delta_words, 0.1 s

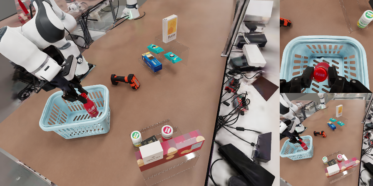R -325 514 458, 34 94 6, 12 2 -99, 28. Camera 738, -9 75 66, 99 12 0

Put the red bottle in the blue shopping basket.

R left 4 down 26 near 3 tipnear 2 cw 1 close 28
